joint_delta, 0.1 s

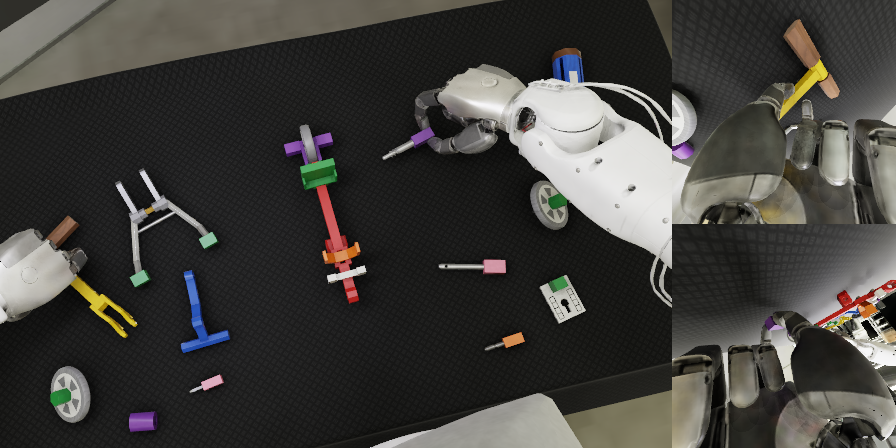R joints 64 -37 11 55 -101 2 16, 572 -161 42, 1 44 -90, -99 -14 -8, 12, tips -39 -86 193, -38 -106 193, -20 -77 100, 0 -78 94, 18 -84 82. L joints 94 -55 -49 61 -128 -42 18, 503 405 36, 37 14 -92, 61 -79 12, 24, tips -43 80 193, -41 111 193, -22 77 101, -3 78 96, 16 84 85. Camera 239 62 940, 25 -6 -97, -24 -97 0

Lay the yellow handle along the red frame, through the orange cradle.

R500500500500500500500488t500500500l500500500 L489508502486506494500502t500500500i500499500r500500500
